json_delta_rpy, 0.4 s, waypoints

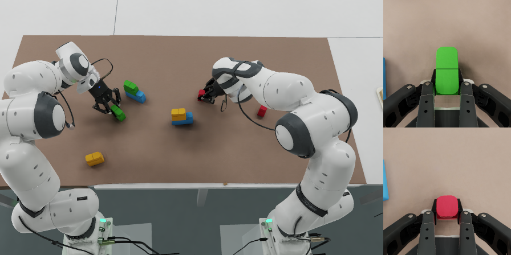R 553 -70 30, 14 63 -76, 98 -21 1, 31. L 464 308 26, -43 -48 -76, -74 67 0, 31. Camera -180 0 1181, 44 -2 -90, -1 -100 2

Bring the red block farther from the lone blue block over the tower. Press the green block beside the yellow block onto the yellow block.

{"right": {"position": {"x": -17.9, "y": 0.8, "z": 59.8}, "rotation": {"roll": -0.3, "pitch": 0.2, "yaw": -0.1}, "grip": 0.00}, "left": {"position": {"x": -5.6, "y": -26.0, "z": 56.0}, "rotation": {"roll": -0.1, "pitch": 0.1, "yaw": -0.1}, "grip": 0.00}}
